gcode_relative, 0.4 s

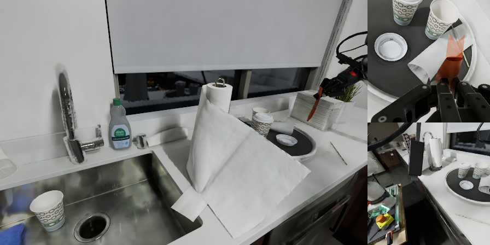R 664 -376 237, 42 55 -72, 90 -33 27, 10. Camera 142 559 438, 84 -37 -40, -39 -92 4

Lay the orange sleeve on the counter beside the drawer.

G91 G1 X-26.2 Y-31.7 Z-25.9 A-10.2 B0.7 C2.5 S0.2
